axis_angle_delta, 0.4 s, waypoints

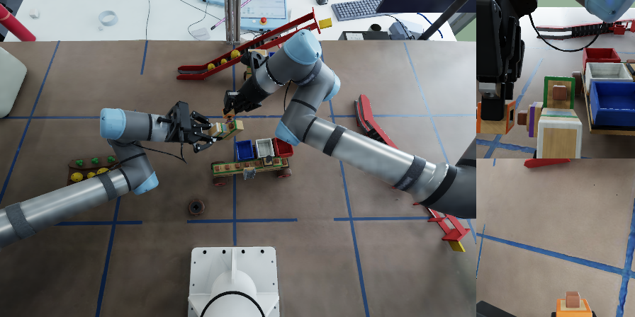R 553 5 110, -3 58 -81, 17 -80 -57, 32. L 480 50 88, 16 -82 -55, -99 -15 -7, 32. Camera 184 -5 699, 32 -2 -95, -3 -100 1

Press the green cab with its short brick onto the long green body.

right position: -0.5 0.1 -0.1; rotation: 0.51 0.71 0.48 0.6; gripper: 0.0
left position: 0.0 0.0 0.1; rotation: -0.58 -0.43 -0.69 0.1; gripper: 0.0
